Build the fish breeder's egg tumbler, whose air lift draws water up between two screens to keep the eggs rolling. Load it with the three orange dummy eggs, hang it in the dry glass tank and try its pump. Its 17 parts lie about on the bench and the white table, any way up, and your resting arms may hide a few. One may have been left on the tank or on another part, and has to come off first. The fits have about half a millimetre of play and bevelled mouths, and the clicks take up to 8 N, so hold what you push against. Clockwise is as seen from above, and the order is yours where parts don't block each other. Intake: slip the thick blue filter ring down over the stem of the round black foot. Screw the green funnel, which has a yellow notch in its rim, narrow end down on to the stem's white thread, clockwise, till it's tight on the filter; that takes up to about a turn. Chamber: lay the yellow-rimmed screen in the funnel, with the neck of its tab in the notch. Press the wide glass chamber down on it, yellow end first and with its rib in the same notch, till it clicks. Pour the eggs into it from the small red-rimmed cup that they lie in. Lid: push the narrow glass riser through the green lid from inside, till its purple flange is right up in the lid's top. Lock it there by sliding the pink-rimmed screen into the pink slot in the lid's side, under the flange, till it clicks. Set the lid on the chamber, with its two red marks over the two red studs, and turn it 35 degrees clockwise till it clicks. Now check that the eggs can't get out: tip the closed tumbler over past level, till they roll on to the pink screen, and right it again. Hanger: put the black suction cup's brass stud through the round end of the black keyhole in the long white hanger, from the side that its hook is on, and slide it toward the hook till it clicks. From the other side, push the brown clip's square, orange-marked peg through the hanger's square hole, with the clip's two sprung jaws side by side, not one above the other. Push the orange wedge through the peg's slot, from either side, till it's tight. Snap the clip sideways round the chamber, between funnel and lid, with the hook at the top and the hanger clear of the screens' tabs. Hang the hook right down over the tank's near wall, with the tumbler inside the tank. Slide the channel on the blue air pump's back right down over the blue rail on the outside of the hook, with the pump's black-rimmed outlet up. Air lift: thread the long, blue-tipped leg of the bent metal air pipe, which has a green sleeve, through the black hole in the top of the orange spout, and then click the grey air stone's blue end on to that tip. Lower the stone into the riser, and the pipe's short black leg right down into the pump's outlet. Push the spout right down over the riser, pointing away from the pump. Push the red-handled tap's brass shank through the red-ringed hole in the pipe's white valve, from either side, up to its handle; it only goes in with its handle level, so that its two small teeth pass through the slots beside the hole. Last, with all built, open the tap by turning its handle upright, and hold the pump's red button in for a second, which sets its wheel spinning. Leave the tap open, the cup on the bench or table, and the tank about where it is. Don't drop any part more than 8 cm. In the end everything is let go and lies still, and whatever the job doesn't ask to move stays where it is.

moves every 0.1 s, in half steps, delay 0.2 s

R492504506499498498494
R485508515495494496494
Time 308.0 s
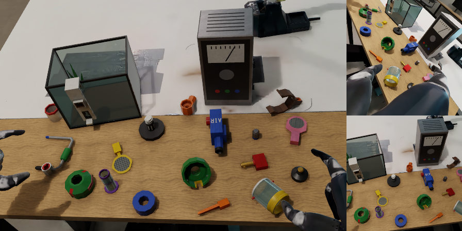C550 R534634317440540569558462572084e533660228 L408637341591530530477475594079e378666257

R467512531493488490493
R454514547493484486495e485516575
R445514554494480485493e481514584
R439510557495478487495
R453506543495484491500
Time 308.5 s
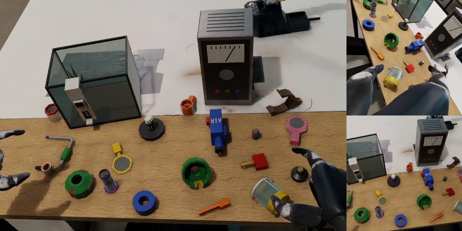C550 R527638325439552560546461580073e533662237 L408637341591530530477475594079e378666257

R455508544494484489495e477506568
R449516549493482486494e470504577
R449508545496484493500
R451506544495482491495
R448514548493482486495
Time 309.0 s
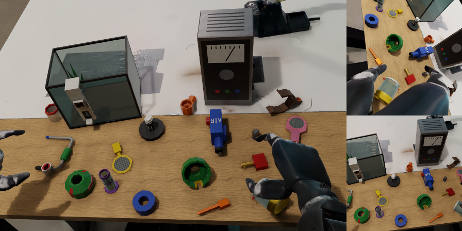C550 R515642335438562548530463588066e530662253 L408637341591530530477475594079e378666257

R454510542493484488500e483492558
R452510541493482488495e480490560
R446514549493480486494
R452510541494484489500
R453508543493484488495
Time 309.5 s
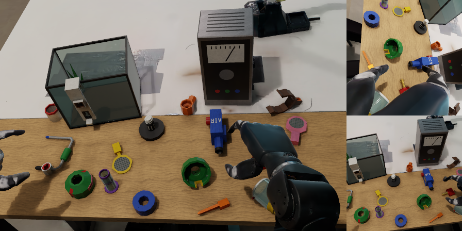C550 R507646344441572536515466593057e528660265 L408637341591530530477475594079e378666257

R448514548490482485495
R452510541493484488500
R450508542494482489495
R446514547493480486494
R453510540493484488500
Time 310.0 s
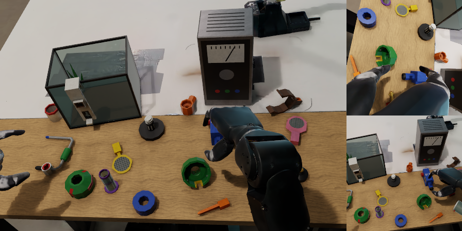C550 R495650355447582521497473596048e526655280 L408637341591530530477475594079e378666257

R453506543493484488495e496466556
R446514549492482484495e494460562
R454508542493484488500
R454504542495484487500
R443512546493480486500
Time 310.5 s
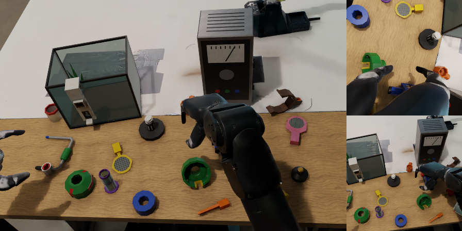C550 R485654366456589508482483597040e523648293 L408637341591530530477475594079e378666257

R446508540494482489500
R446506540494482489500e480448556
R445510542493482486500e476440558
R456508541493486486500
R458500536494486489500
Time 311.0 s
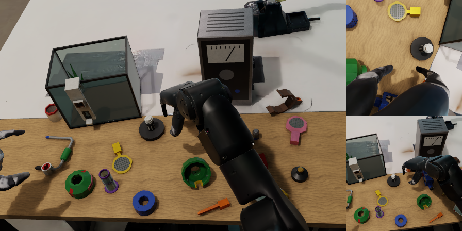C550 R474659376467594496467492594040e518638304 L408637341591530530477475594079e378666257

R459502526496486493500
R464502521497490495500
R470502516497492495500
R472502510496492497500
R475500509497494499500
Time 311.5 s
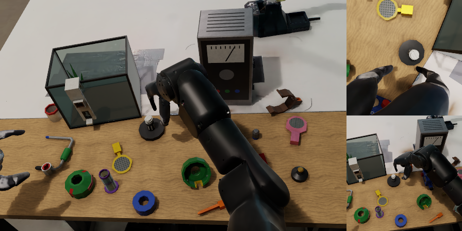C550 R468660383475596490460499591040e512628313 L408637341591530530477475594079e378666257

R479502507496494497500e488474515
R479504507498494496500e488474515
R483502511500494496500
R484500508
R483500502
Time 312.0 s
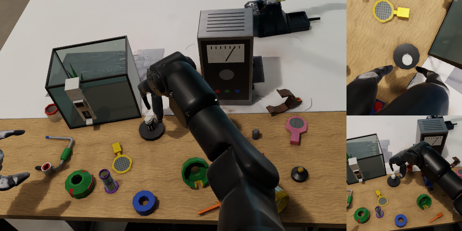C550 R465661386478597488456501590040e509623316 L408637341591530530477475594079e378666257

R486500499
R488502495
R491504496
R491504496
R493504495
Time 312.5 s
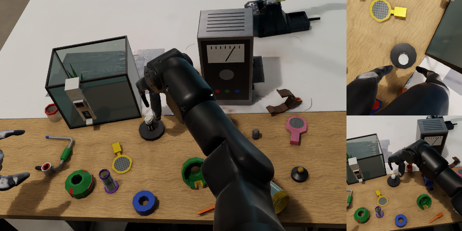C550 R464661387478597488455501590040e508621317 L408637341591530530477475594079e378666257

R496502497
hold
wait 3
R499506498
R499510498
R497522495497500499500
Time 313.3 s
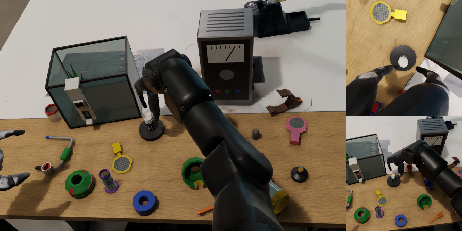C550 R463661386478597488455501589040e507621317 L408637341591530530477475594079e378666257

R499528494
R499524494
R500520496
R500520496
R502520495
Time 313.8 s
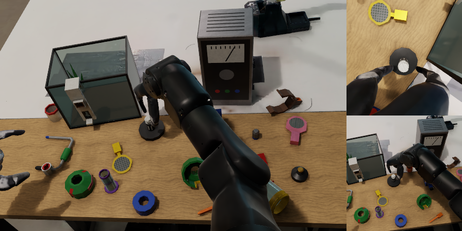C550 R462665386477596486455502589040e506623316 L408637341591530530477475594079e378666257

R502520495
R503516496
R503514496
R501514497
R502512499
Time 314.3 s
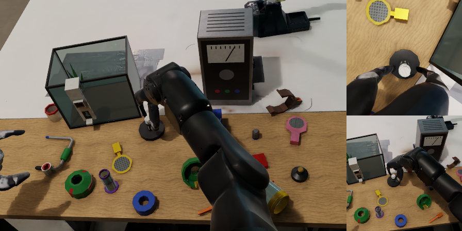C550 R462668385477596486455502589040e506624315 L408637341591530530477475594079e378666257

R504508498
R504504500499500498463
R504502500499500498463
R503502501501500497487
R503502501501500497487
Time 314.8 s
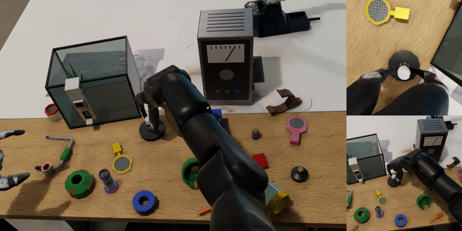C550 R462669384477596486454502589018e505625315 L408637341591530530477475594079e378666257

R503500501501500497487
hold
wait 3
R502492499
R502484499
R502468495
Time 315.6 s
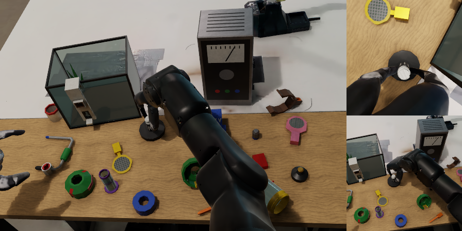C550 R462669384479597486454503589018e506625315 L408637341591530530477475594079e378666257

R502456490499498503490
R504464473501488502490
R508476455501484502490
R513496439499480503490
R517510434497478504490
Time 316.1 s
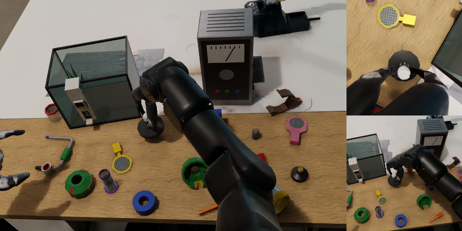C550 R462662380481597486450503586018e509625315 L408637341591530530477475594079e378666257

R516514444497484504490e554520478
R513512457498488501490e549510486
R516508467500490500490
R512502471501490502490
R507502474499492503490
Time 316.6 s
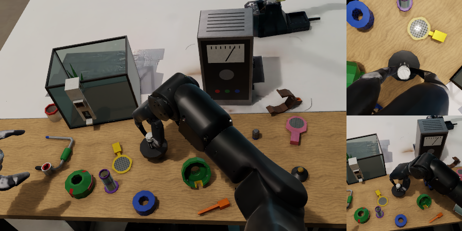C550 R465664367483597482436504577018e520631310 L408637341591530530477475594079e378666257

R504504478498494501490e528494497
R503502480e528488501
R508498489500496500490
R505492493501494502490
R502494487501494502490
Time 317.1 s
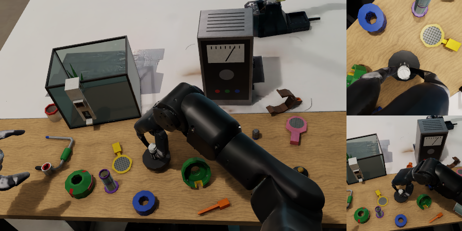C550 R466666361485597480433505574018e525631308 L408637341591530530477475594079e378666257

R500496487
R498498492e514490501
R498500496e513490502
R503496501
R500492504
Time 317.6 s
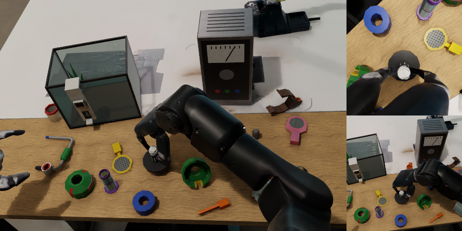C550 R466666359485597479430504572018e528631308 L408637341591530530477475594079e378666257

R498492501
R498494501
R498496501
hold
hold
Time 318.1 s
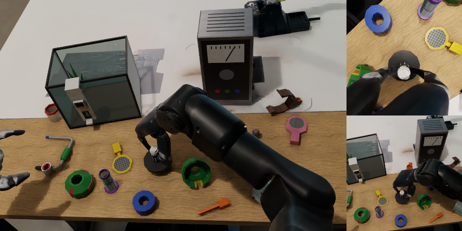C550 R466665359485597480430504572019e529630308 L408637341591530530477475594079e378666257

hold
R500502500
R500506500
R499512503501498502490
R498518501
R501518497
R501518497e506498499
R502520499502500499490e506498499
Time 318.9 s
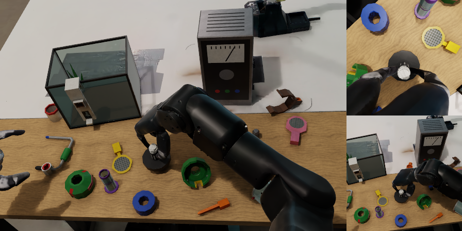C550 R466666360483597481430502572019e529630308 L408637341591530530477475594079e378666257

R504518498
R505512502
R503514501
R502512499
R501508497
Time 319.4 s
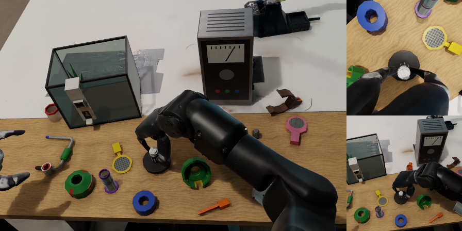C550 R466668360482597482430501572019e529630308 L408637341591530530477475594079e378666257

R501506497
R501506497
R501506497
R501506497
hold
hold
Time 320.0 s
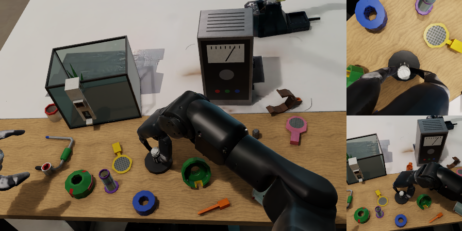C550 R466669361483597482431501572019e529630308 L408637341591530530477475594079e378666257

R499502498500500500515
R499502498500500500515
R499502498500500500511
hold
hold
hold
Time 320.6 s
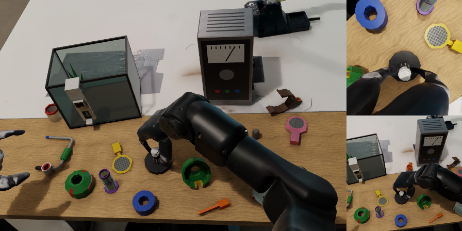C550 R466670360483597482430502572023e529630308 L408637341591530530477475594079e378666257

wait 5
R501490502
R504482503
R504464500498498501505
R504448498496496502505
R500448482494490505514
R493456465490482507513
R492480446487478509520
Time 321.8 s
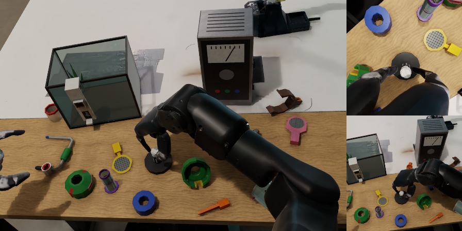C550 R465662358482596478428502569031e531628309 L408637341591530530477475594079e378666257

R490496442485480510516e525490496
R495504455489486508508e524488499
R505514466493488504510
R502512470491490505510
R498512470491492505506
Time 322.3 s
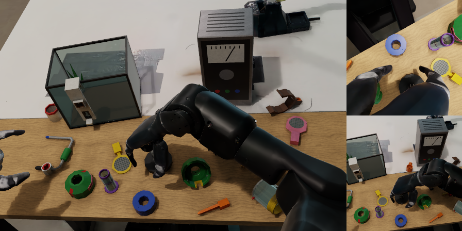C550 R463661346480592465417503556051e534626308 L408637341591530530477475594079e378666257

R498514474491494505500
R500512478493494504500e512494498
R501508484495496503500e513488502
R505508488496498500500
R503504492496498502500
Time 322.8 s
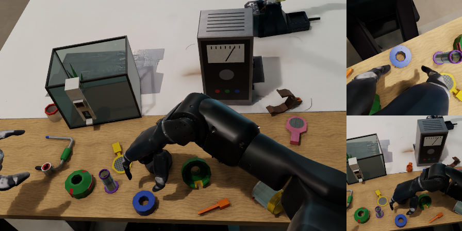C550 R462665340479588458414504551055e536627307 L408637341591530530477475594079e378666257

R501506488497496504500
R500508487496496502500
R501508488e507494501
R501504493e506492503
R504500500
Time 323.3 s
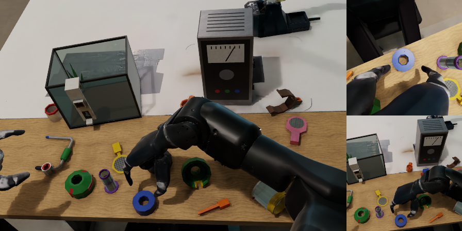C550 R462666338478587456413503549055e537627307 L408637341591530530477475594079e378666257

R502494504
R501494502
hold
hold
hold
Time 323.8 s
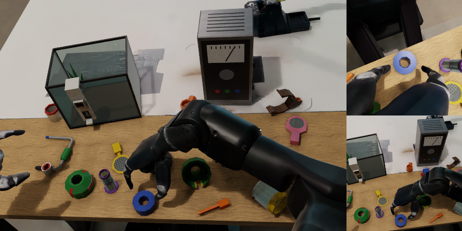C550 R462666337479587455413504549055e537627307 L408637341591530530477475594079e378666257

hold
R499504498
R499508498499502503500
R497518495498506501500
R497526490500508500500
R496524488
R495520487498502501500
R497518490498504501500
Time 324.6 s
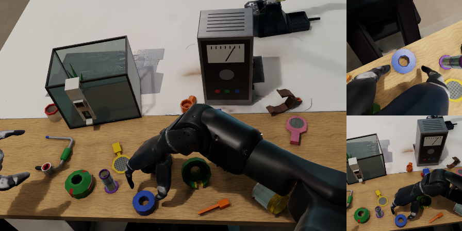C550 R462668338476587457415503553055e538628306 L408637341591530530477475594079e378666257

R495520491
R495520491500504500500e502506495
R495518491e503504496
R498514492
R500510496
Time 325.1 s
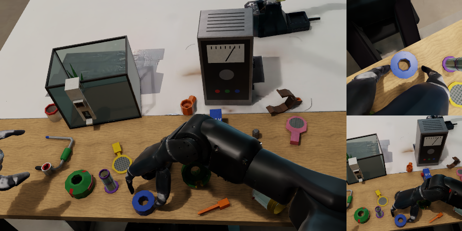C550 R461672336474587457417503555055e538630304 L408637341591530530477475594079e378666257

R501508497
R501506497500502500460
R501504497500502500460
R501504497500500500460
R501504497499500498460
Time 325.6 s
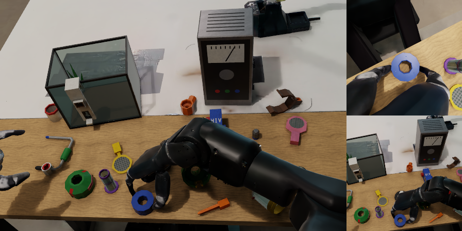C550 R461673336474586457417503556047e538630304 L408637341591530530477475594079e378666257

R501504497499500498460
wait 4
R499494498
R499484498
R502462504500502500490
R502440512
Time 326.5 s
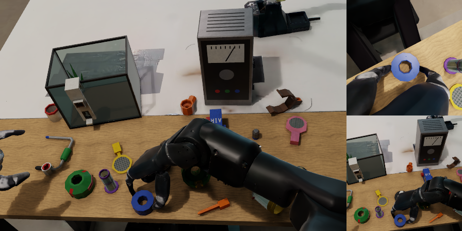C550 R461673335474587457417503556047e538630304 L408637341591530530477475594079e378666257

R507426539504510503490
R513420559504518503490
R516432569503522501490
R519446574503522501490
R515458562503518501490
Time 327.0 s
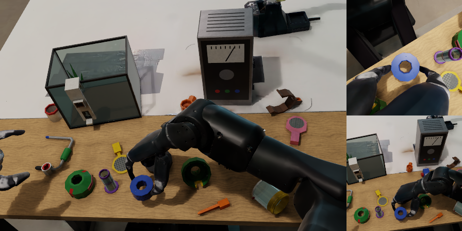C550 R463660342469586459424504564047e539625307 L408637341591530530477475594079e378666257

R512472557503518501490
R509482552501516502490
R508486545501514502490
R503486537502510504490
R500490530502508504490
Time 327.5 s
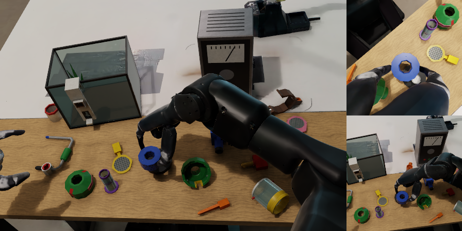C550 R468657355465586464435505575047e539620310 L408637341591530530477475594079e378666257

R499496523502506504490
R496498518504504503490
R497498515503504501490
R499500514
R498496513
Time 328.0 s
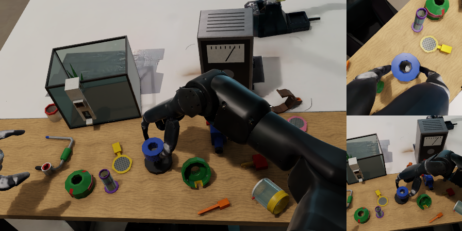C550 R469658359462586466439504579047e538620310 L408637341591530530477475594079e378666257

R496498509
R494500505
R495498503
R495494503
R496494502
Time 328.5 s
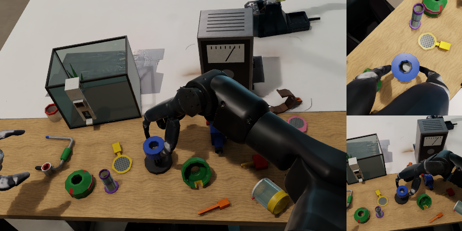C550 R469659360462586467440504580047e537621311 L408637341591530530477475594079e378666257

R497492504
R497492504
R496492505
R497494504
R498496501
hold
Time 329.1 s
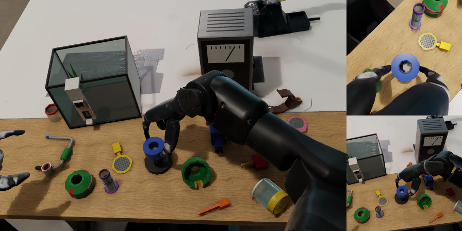C550 R469659360462586467439504579047e537621311 L408637341591530530477475594079e378666257

hold
R498496505
R497494508
R497492508501500502490
R497492508
R497494504
R496496502
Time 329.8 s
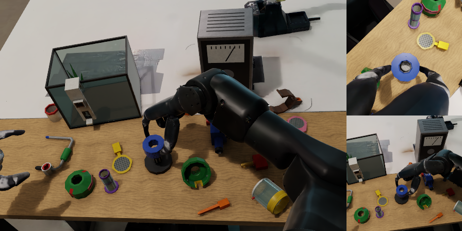C550 R469659362462586467439503579047e536620311 L408637341591530530477475594079e378666257

R496498500
R497498499
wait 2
R500500500
R500504500
R501510497
R503514496
R503516496
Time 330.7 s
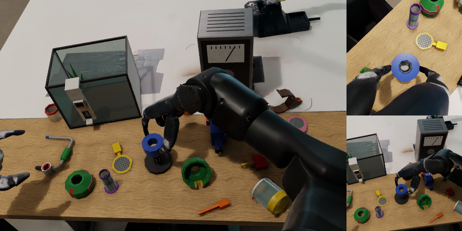C550 R468658362461586468439502579047e536620311 L408637341591530530477475594079e378666257

R503518496
R503520496
R501520497
R501518497
R503516496
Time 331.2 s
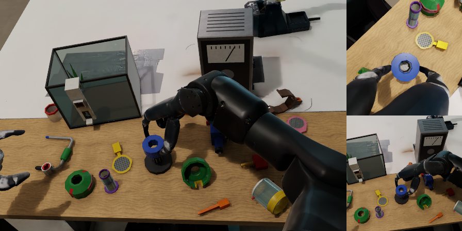C550 R468660362460586468439501579047e536621311 L408637341591530530477475594079e378666257

R504516495
R504516495
R504516495
R504516495
R504516495
R504516495
R504516495
R504516495
R504516495
R504516495
R504516495
R504516495
R504516495
R504506495
R505498493
R506498490
R508500489
R510502497
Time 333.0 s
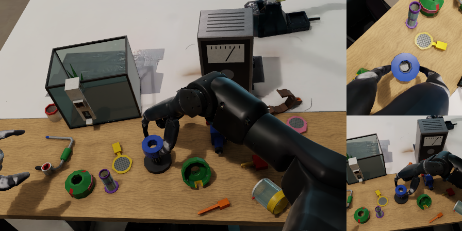C550 R468660362460586468439501579047e536622311 L408637341591530530477475594079e378666257

R512504505
R506502508
R501502511
R497504508
R493504504
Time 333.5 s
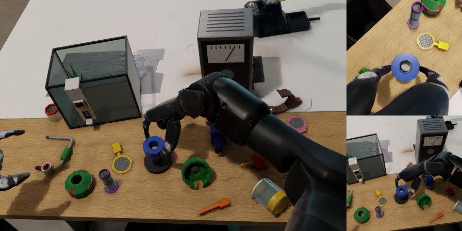C550 R469661362460586468439502579047e536622310 L408637341591530530477475594079e378666257

R493504499
R493500495
R497500490
R502500487
R510502493
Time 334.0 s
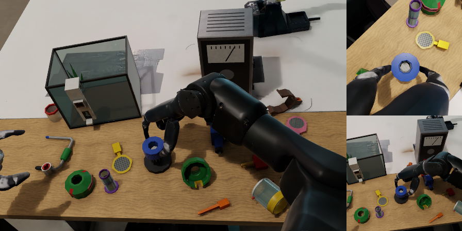C550 R467661362461586468439502579047e535622310 L408637341591530530477475594079e378666257

R514504497
R515506503
R513506507
R509506509
R507506512
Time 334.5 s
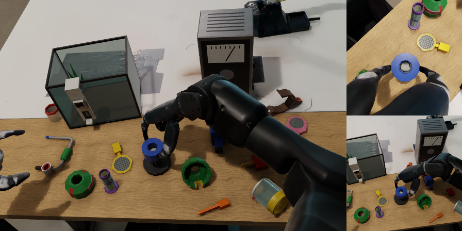C550 R468661361460586467438501579047e536622310 L408637341591530530477475594079e378666257

R500506509
R493502504
R487498498
R488498495
R496500493
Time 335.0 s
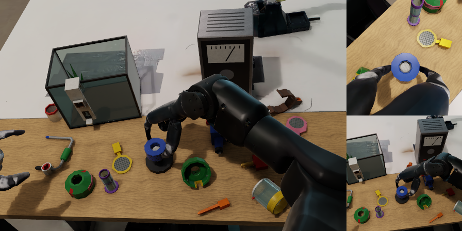C550 R468663362461586467440503580047e535622310 L408637341591530530477475594079e378666257

R502500490
R505502497
R509504504
R507502505
R505500504
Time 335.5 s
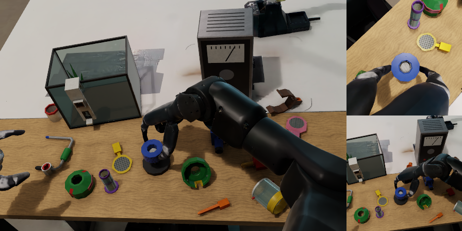C550 R467662361461586467439502579047e535623310 L408637341591530530477475594079e378666257

R504498503
hold
hold
R502506499
R502514499
R500522500
